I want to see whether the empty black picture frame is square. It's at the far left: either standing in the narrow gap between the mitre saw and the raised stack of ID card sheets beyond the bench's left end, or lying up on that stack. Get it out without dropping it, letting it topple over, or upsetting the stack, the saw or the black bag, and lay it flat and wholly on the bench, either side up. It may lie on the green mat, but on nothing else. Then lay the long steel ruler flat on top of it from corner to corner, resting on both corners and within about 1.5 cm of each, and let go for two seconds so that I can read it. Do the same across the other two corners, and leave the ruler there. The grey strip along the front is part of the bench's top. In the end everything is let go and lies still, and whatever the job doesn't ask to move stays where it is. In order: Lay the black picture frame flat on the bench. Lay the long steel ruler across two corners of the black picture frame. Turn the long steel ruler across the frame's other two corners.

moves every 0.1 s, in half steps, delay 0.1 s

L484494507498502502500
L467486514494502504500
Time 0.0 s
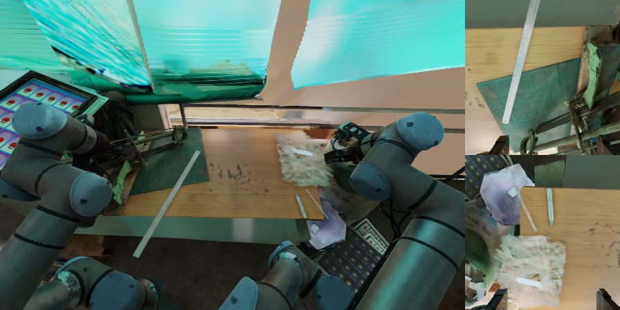C549 R596638362500588547400500499087 L404638366500588548400498503087

L424468532488506507488
L387452548479510513488
L353440563475512517478
L330434574471514519478
L314446581471514519484
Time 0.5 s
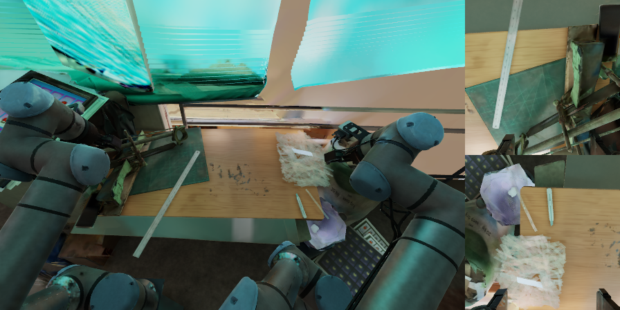C549 R596638362500588547400500499087 L390632373496591540401492508075

L306460582471514517486
L298476584473514517491
L293490586473514515493
L291498586475512515493
L291504586475512515493
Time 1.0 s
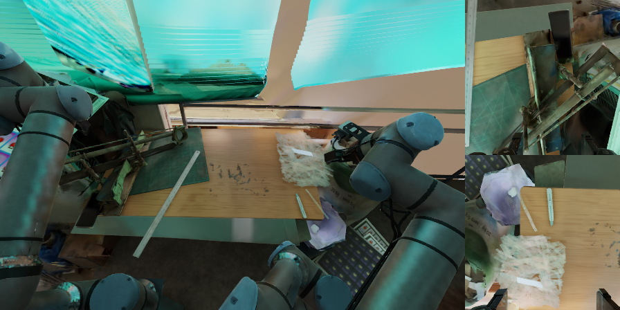C549 R596638362500588547400500499087 L361627386490596527402485517059

L296510584475512515493
L302516582477512515494
L336534568481510511500
L369552556486506509500
L410558538490504505500
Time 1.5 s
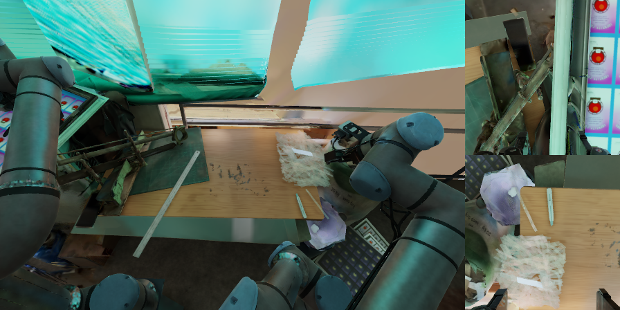C549 R596638362500588547400500499087 L335629397485597518405481524052

L443556525494502504500
L467540516
L482526509
L490518503
L494510502
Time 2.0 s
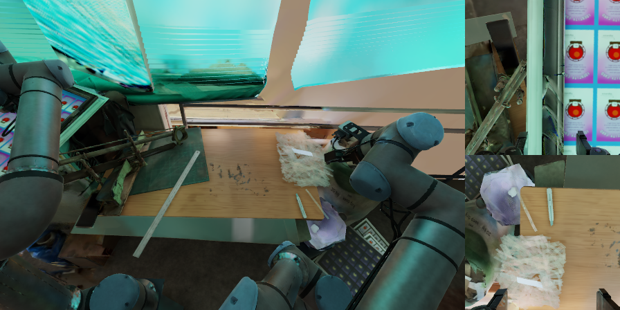C549 R596638362500588547400500499087 L326636401483597515405480525052

L496506500
L498504500
hold
hold
hold
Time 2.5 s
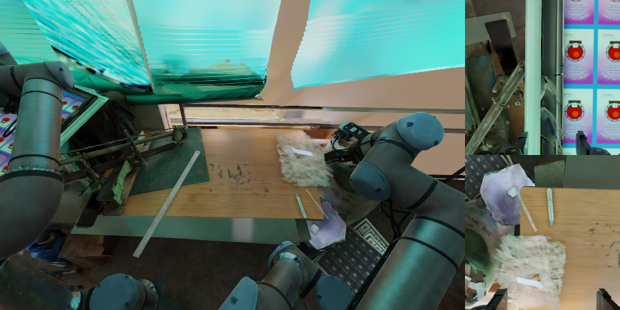C549 R596638362500588547400500499087 L325637401483597515405480525052

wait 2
L498510502
L494520504
L490536507500500500495
L484548509500500500495
L486552509500500500494
L486554509
L490548507
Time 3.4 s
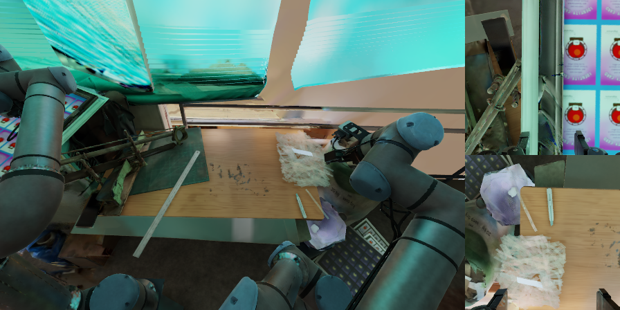C549 R596638362500588547400500499087 L324642402483597514405480525048

L492542508
L494530506
L496518504
L498510502
L500506502
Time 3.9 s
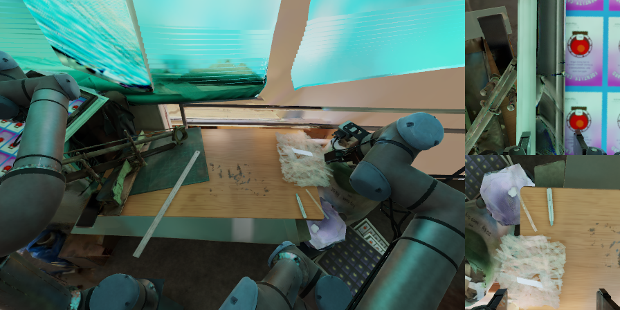C549 R596638362500588547400500499087 L323648403483597514405480525046

hold
hold
L500504500
L500504500
L500506500
L500506500
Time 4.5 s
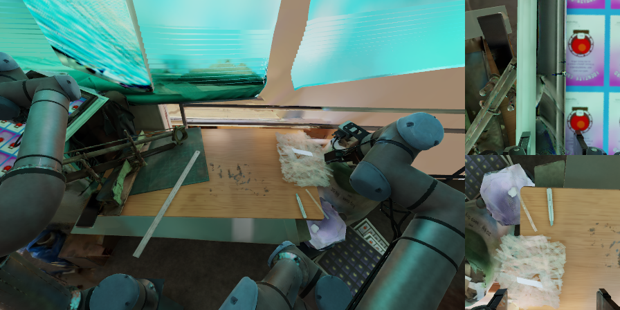C549 R596638362500588547400500499087 L323649403483597515405480525046

L498506500
L498504502
L498504502
L498504502
L498506500
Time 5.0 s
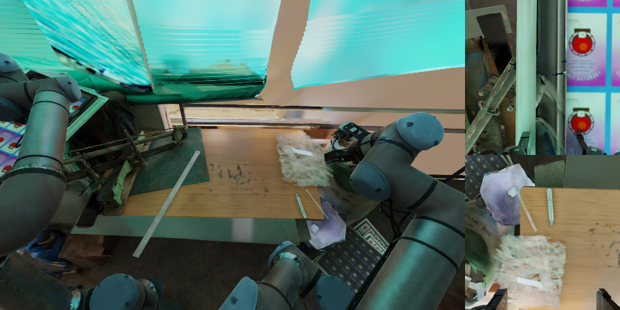C549 R596638362500588547400500499087 L322650403483597515405480525046

L498506500
L498506500
L500504500
L500500500
hold
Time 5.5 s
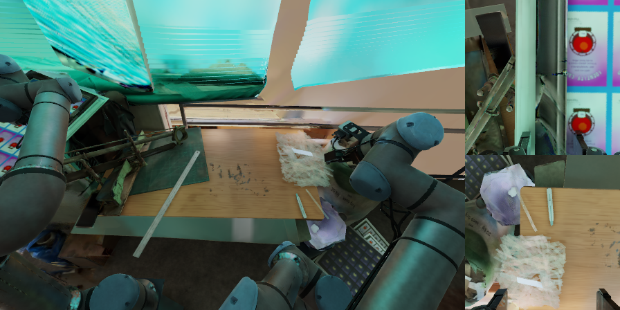C549 R596638362500588547400500499087 L322650403483597515405480525046

hold
L502496498
L502494498
L502492498
L502490498
L502488498
L502490498
L502490500502500500460
L502492500502500500460
